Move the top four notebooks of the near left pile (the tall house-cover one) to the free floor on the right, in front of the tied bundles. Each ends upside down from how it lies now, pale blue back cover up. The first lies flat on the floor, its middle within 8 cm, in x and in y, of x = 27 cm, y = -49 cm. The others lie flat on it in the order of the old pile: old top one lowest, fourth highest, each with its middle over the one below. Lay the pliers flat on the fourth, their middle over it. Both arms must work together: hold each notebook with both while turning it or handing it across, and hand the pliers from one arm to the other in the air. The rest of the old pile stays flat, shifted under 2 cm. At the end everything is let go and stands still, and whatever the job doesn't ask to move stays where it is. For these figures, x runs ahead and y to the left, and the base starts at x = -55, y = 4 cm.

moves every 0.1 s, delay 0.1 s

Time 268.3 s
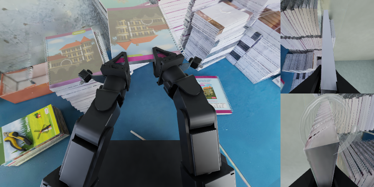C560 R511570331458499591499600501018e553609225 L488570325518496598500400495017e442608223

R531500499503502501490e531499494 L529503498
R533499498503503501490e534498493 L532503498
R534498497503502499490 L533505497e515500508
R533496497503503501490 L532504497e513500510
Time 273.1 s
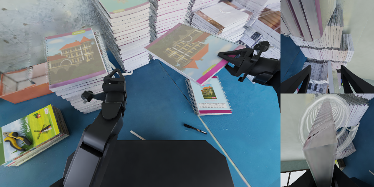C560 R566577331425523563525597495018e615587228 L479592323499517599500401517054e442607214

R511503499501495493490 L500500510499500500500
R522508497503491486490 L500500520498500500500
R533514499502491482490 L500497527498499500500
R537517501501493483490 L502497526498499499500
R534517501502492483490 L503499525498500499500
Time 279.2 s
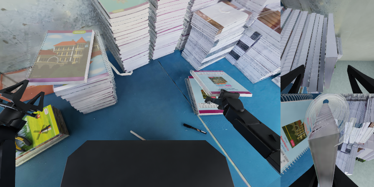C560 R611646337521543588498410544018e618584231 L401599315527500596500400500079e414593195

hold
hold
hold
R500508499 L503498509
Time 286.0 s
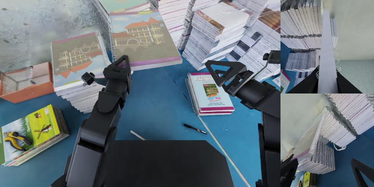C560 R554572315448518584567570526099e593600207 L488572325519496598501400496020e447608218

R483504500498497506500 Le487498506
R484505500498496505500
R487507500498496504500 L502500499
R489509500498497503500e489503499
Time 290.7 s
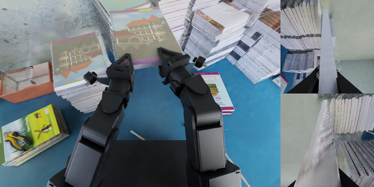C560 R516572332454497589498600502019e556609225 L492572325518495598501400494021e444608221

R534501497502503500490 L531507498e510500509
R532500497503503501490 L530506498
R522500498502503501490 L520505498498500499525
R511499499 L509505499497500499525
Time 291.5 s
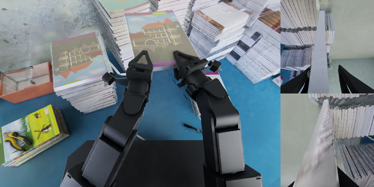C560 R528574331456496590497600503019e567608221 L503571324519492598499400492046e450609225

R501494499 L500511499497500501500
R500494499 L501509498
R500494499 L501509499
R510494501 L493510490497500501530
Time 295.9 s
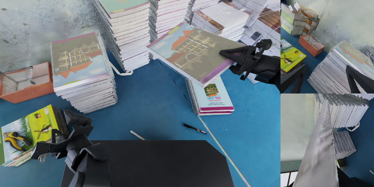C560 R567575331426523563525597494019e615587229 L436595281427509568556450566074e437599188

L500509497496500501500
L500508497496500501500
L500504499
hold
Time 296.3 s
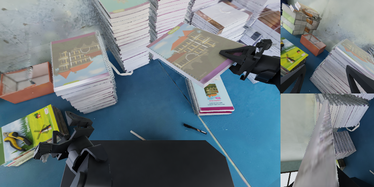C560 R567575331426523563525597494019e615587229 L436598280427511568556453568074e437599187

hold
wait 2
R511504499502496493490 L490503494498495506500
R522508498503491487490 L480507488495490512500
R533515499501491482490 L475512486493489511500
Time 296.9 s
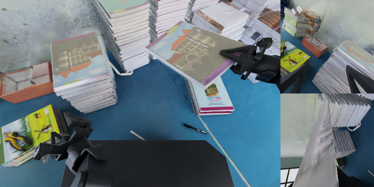C560 R568575330423524559529596500019e616586229 L433598279424507564556458571074e437599187

R537518501501492481490 L476513489493491509500
R533518500501491482490 L475513492494494505516
R531517499501491483490 L475514496494497501516e498495493
R533517499501492483490 L474515498494499498509e494494493
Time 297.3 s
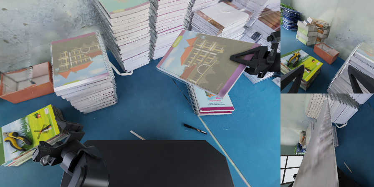C560 R579579329422540548551585512019e626575230 L424604275417505555551470580085e437598185

R535516500501492483490 L472514498495498499500
R535516500501492483490 L473515500495499497500
R535516500501493483490 L471513501495500498500
R536516499500493483490e519466505 L472512502495500498500
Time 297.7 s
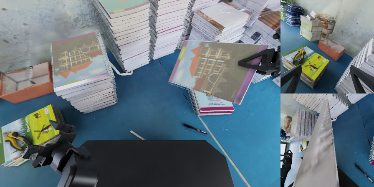C560 R590584328426556539567570527019e632567231 L414610274416513553548474584089e434596183

R536515499501493483490e519463506 L472514501494500497500
R539514498501493482490 L471513501495500497500
R539515499501494483490 L471511502496500498500e485493500
R536516499501493484490 L471513501495500498500e486493500
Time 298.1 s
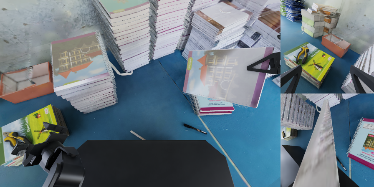C560 R601589327436570532576551541019e637557234 L404617275417522551547478585090e427594183

R538514499501493483490e511471508 L472514500495499497500
R540513499501494483490e512468507 L470513501495500497500
R544511496501494481490 L470511502495500498500
R541513497501495483490 L470512502495500498500
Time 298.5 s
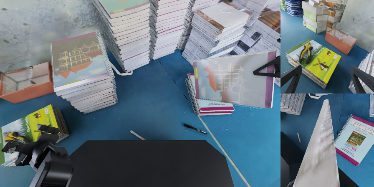C560 R612594326449582526577530557019e640550237 L394624274418530549546482587090e422592183

R536513497502494484490 L471513503496500497500
R533511498504496485490e505486499 L471512503495500497500
R532510497505498485490e505487495 L470511504495499497500
R529508494506499485490 L470510506496500498500
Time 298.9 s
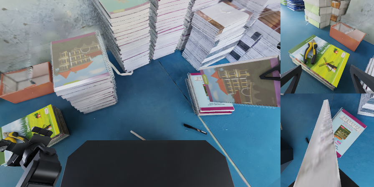C560 R622600326465590527574508567019e640548238 L384631273420539546545487589090e415589184

R525508494507501487490 L470510508497500498500
R516508492509501488490 L470511506496499497500e486496511
R512509492511502489490 L470510506496499497500e487496511
R507507490513503490490 L470509507497499498500
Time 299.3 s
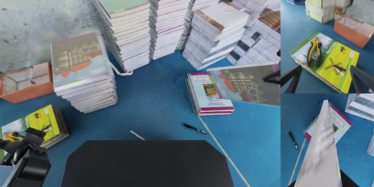C560 R629604326480590539573487567019e641547233 L374638273423547543544491589090e409587186

R504505491515504490490 L469509508496500498500
R499505492515503490490 L469510507496499497500
R495506495516503491490 L469509507497499497500
R491509498515502491490 L469510507496499497500
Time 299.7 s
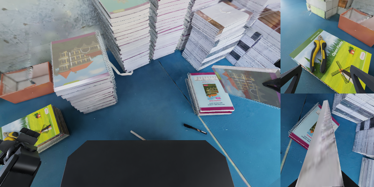C560 R631607324494581559573463558019e641550222 L364644273425553539543495590090e404585190

R489511498513501491490 L469510506496499497500
R489512500512500490490 L469509508496499497500
R492511502511499489490 L470510506496499497500
R491513505509497487490 L479504507
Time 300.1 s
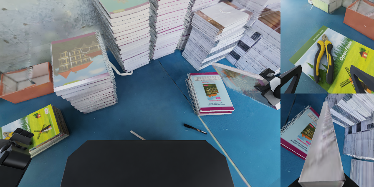C560 R627613325505569572567444549019e636559217 L354650273428560534542499591090e398582195

R489517505507496486490 L490498506
R487519508506495486490 L499497508
R489515513506495485490 L500496509
R494513515506495484490 L500496509
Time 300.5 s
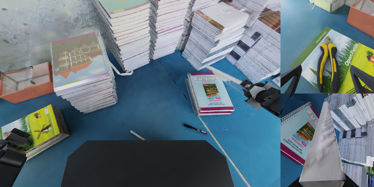C560 R621622327512562578551429549019e632567218 L350651273427561532542501591090e396582197

R496514515506495484490 L500496509
R495517514505495484490 L500496507
R493518513505495484490 L500497504
R498509508504497490490 L500498503
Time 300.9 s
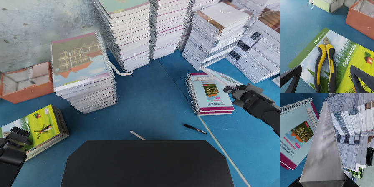C560 R617630332518554582529417548019e628573224 L350651274428561533542500591090e396582198

R499506508504498491490 L500498502
R501504510505497488490 L500498502
R499504512506497490490
R499500507504498493490
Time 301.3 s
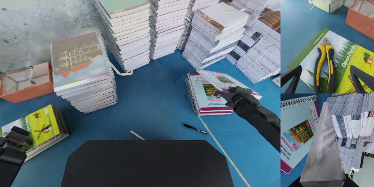C560 R614636335520550584516414548019e625577227 L350650275428561533542500591090e396582198

R501500504503498494490
R502498506504498493490
R502497508505498493490
R500496507505498493490
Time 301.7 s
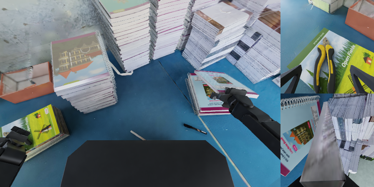C560 R613639336521548585509413548019e623579230 L350650275428561533542500591090e396582198

R500497506505498494490
R500498506504498494490
R501497506504498494490
R501494505504498496490
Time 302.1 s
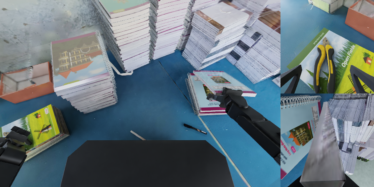C560 R612642337522546586502412547019e621581232 L350650275428561533542500591090e396582198

R503491504504499497490
R503490503504499497490
R503490503504499498490
R503490503504499498490
R504489504504500498490
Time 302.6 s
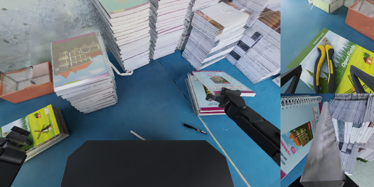C560 R611642338522545587501411546019e621581232 L350650275428561533542500591090e396582198

R504492502503500498490
R503493502
R503496501
R502498500
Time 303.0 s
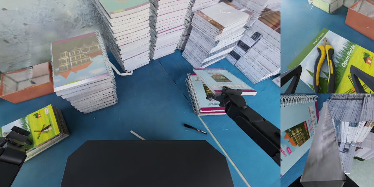C560 R612640338522542588500410543019e621581232 L350650275428561533542500591090e396582198

R501498500
R501498500
R501498500
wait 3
R500507500 L505504495
R500516500 L510510491500501500500
R499524500498501500490 L505522492
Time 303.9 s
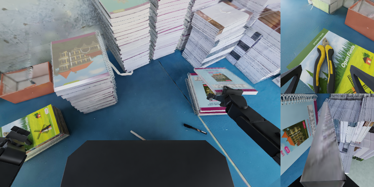C560 R613641339522541589498409542019e621581233 L350650276428560535543499590090e396582198

R497528498 L499534493
R495526499499502501490 L492540492497498499500
R495525500 L490536497
R498523499496502503540 L494528493497498499494
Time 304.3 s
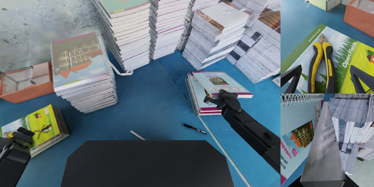C560 R612649339523541588499409542019e617584235 L348659277428559537545498589090e398585202

R500524496492502504540 L500520489497497499494
R499529491490502506540 L504514491
R498534488489502506524 L506512495
R498535487488502506509 L506512496
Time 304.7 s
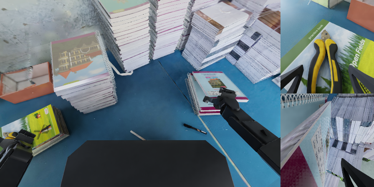C560 R614654339523546586503412547064e615585238 L346665276428560535544500590084e398586206

R497535487488502506500 L505512496
R497534486488502506500 L506510495499499499460
R497534486489502507500 L506507494499499499460
R497530483490501505500 L506506496499500499460
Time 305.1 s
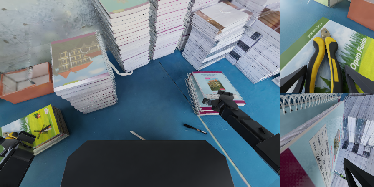C560 R614662338520557580510418556070e614586240 L346666276428559535543500590065e399587207

R498527478491502504500 L506506496499500499460
R496521471493501503500 L506506496499500499460
R495519463494500502500 L506505496500500499460
R495518455494500502500 L506505496
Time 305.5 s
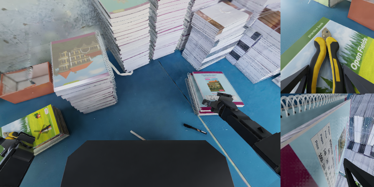C560 R614666335519560577514420559070e614586240 L346666276427559535543500590061e399587207

R495517454494500502500 L505505495
R494498460495499506500 L505489495
R494481465496498509500 L505473496
R487464475498496511530e523478464 L509458500502503498490
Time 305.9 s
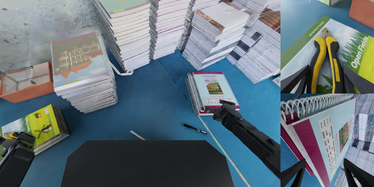C560 R614664324517563576518422560070e618583230 L348666275428562533542501591062e399587205

R476463478497496514530e518480469 L506445511507505499490
R459465483497496516518 L513435521512510498490e492478468
R451469486496495515500 L519431524514513497490e493477466
R453467490497495515500 L528433521515514496490
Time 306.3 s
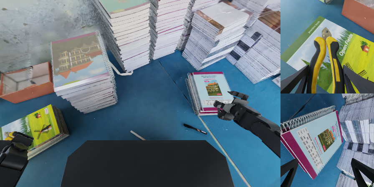C560 R607644323504563578529425559099e627575222 L357653275437566541548492587062e398581193

R454467489497495515500 L533436521515514494490
R456470488496495514500 L533434521515514494490
R456471488495495514500 L533433522515514494490
R457473489495494513500 L533433521515514495490
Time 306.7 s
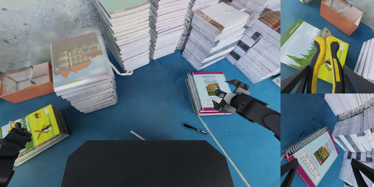C560 R592625325488561579541431559099e629572221 L372635279454565561560472575062e398574181

R458472492495493513500 L534433521515515495490e501483481
R460474494495493512500 L535435519515515494490e502486483
R462474496495492510500 L535436517516513494490
R467484493493492509500 L532447512512511495490
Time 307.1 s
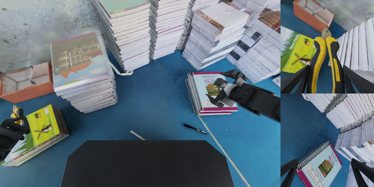C560 R577610325473560575547440564099e630571223 L386615285475557579568452556062e399569174

R474489494495493506500 L527454510510509496490
R476496491493493506500 L525456511510509497490
R481502490494495504500 L516467507508506499490
R481502491494494503500 L517468507507507499490
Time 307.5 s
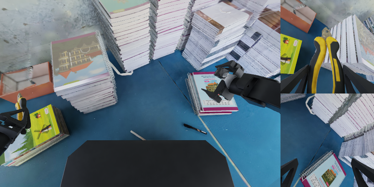C560 R569601326463559572548446569099e630571228 L397603288489549586569441542062e400567171

R476503488491492505500 L522466507508509497490
R474499491492491506500 L526460509509510497490e501498498
R474500491491490505500 L527461509508511499490e499499501
R472502489490489504500 L529460510510511499490
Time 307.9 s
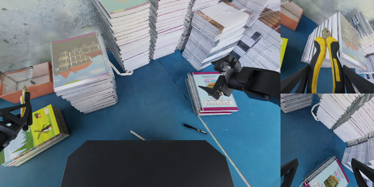C560 R562596326454560565545452576099e630570232 L406595290502544590569435530062e400567171

R477504492491491504500 L525463511509510499490
R476505491490490504500 L526465512508512500490
R474507490488488504500 L530465512509514501490
R480508493491491504500 L524469511508511502490
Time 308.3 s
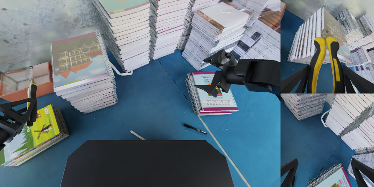C560 R554591324444563554536460584099e630568240 L415587292515537592570430516062e400567172

R479507494490491504500 L527473510506513503490
R473507489486488504500 L534474510506517504490
R468501494488487505500 L538473512507519506490e480498524
R468501493488487506500 L537477511506519507490e481500526
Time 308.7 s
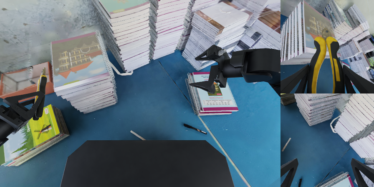C560 R546587323435565540526470592099e628567249 L426581295531533589573431500062e395566177

R469503492487486505500 L535483509505519509490
R469502492487486505500 L534486509505519511490
R469501494488487505500 L534489508504519511490
R469502493488486505500 L533491508504519512490
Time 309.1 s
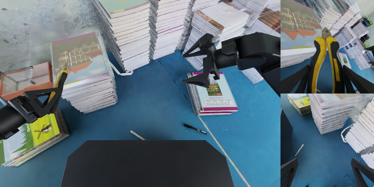C560 R536582322425563520512483598099e624565261 L439580298548534581577439480062e388567187

R469501493487486505500 L532492507504520512490
R470500494487487504500 L531492507503519511490
R470500494488486504500 L528495508503518512490e487499542
R469500493488486505500 L528495509503518512490e491501543
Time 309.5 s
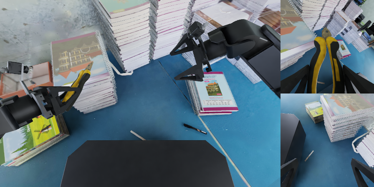C560 R525577321420560499495496600099e618562273 L452580300562541566577451459062e382566202

R469500495488487505500 L527495509503517510490
R470500494488486504500 L526495508504518511490
R472500495489487504500 L523497508503516511490
R475502497491490503500 L518496508503513509490
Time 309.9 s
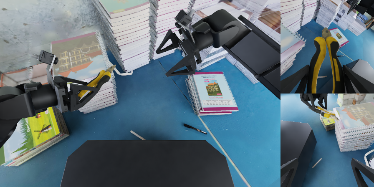C560 R515572319418553477477507597099e610558284 L464581302571550550570461440062e380569219

R480504496491492503500 L514495507504510507490
R487507495493494502500 L506496505503505505490
R488507496494495501500 L507496504502504503490
R488505495494494502500 L507496503502505504490
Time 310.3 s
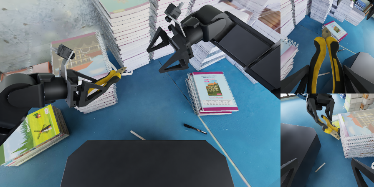C560 R509570319419549468470512594099e604555291 L469581304572555542565468431062e381570229

R486504495495494502500 L508494505503505503490
R487504495495495502500 L506494504503504503490
R489506494494495502500 L505495504502504503490
R489506495494494502500 L506495504502504503490
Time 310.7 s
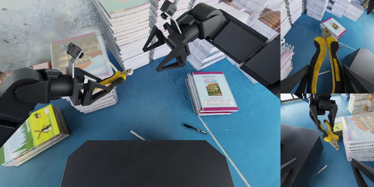C560 R506569319420546462465515592099e601554294 L473582304572558537561470427062e382571234

R488506495495494502500 L506495505503504503490
R490506497496497501500 L503495503503503502490
R494507496496498501500 L499495503
R496508495497498501500 L497495502
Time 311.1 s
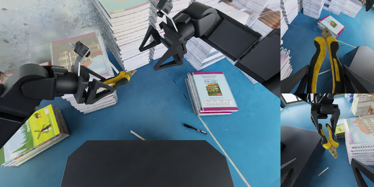C560 R504568319421545458461516591099e599553296 L475582305573560534558472423062e384572238

R496508495497498501500 L497495502
R496508496497498501500 L498494502
R496508496497498501500 L498494502
R496507496497498500500 L498495501
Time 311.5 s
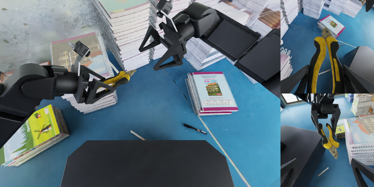C560 R504568319421544457461517590099e599553296 L475582305573560534558473423062e384572238

R497504496 L498497501
R499503497e498506498 L498497500
R500501499e499506497 L499497500
R499500499 L499498499
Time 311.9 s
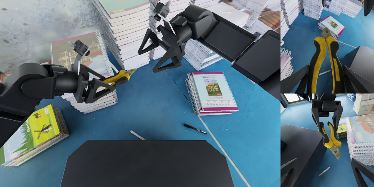C560 R503570318422544455459519589099e597553296 L475581305573560534558473423062e384572238

L500498499
L500498499
L500498499
hold
hold
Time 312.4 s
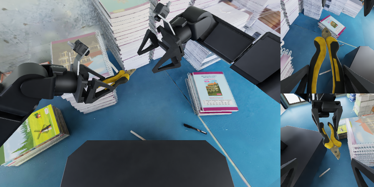C560 R503570318422544455459519589099e597555296 L475581305572560534558474423062e383571238

hold
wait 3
R499502498499502503500 L512501502500507504490
R499506497497503506500 L523502504500514508490
R498513493497502505500 L531500511501516508490
